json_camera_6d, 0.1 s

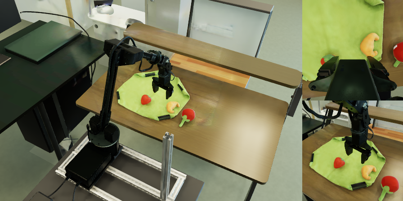R 45 -33 1159, 1 71 70, 78 43 -45, 56. Camera 858, 0 -72 -70
{"arm": {"position": [0.045, -0.033, 1.159], "rotation": [0.624, -0.554, 0.552, 0.782, 0.435, -0.447], "gripper": 0.056}}

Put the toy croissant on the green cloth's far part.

{"arm": {"position": [0.061, -0.024, 1.159], "rotation": [0.613, -0.549, 0.568, 0.790, 0.425, -0.442], "gripper": 0.056}}
